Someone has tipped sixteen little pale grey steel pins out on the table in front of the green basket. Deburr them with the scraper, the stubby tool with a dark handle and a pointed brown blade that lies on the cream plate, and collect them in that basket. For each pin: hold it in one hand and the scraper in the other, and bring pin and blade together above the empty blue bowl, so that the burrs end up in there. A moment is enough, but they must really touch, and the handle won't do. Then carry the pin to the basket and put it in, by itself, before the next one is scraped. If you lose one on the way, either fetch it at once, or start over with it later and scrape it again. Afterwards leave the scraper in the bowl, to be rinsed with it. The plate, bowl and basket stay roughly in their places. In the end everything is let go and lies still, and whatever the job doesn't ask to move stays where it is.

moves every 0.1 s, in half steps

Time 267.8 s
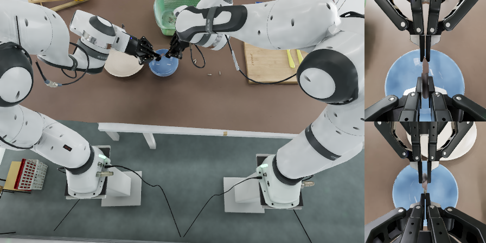C568 R487708409444583498496500600004e587601328 L479711408577564504505500400011e404595317

R492490496
R492492496 L502502496
R492492496 L502502496
R492492496 L502502496
R492492496 L502502496
R492492496 L502502496
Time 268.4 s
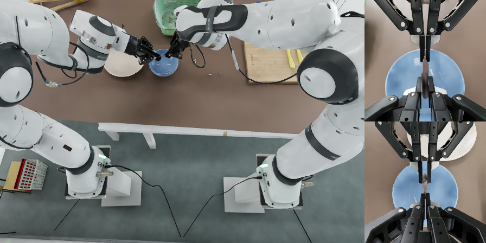C568 R487708409444583498496500600004e587601328 L479710409577564504505500400011e404595317

R490490495 L502502496
R488488495 L502502496
R488488495 L502502496
R488488495 L502504496
R488488495 L502504496
R488488495 L502504496
R488488495 L502504496
R490488495 L502504496
R490488495 L502504496
R490488495 L502504496
R508490506502502500497 L502504496
R527494519504504496497 L502504496
R542492544506506494497 L502504496
R558490571508506492497 L502504496
